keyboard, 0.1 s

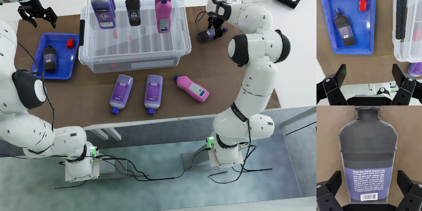R 334 1084 896, -13 99 -6, 32 -2 -95, 88. L -551 779 693, -3 100 -6, 100 3 -4, 87. Camera 1110, -1 94 35, 100 1 0

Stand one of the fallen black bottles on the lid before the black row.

R> f2
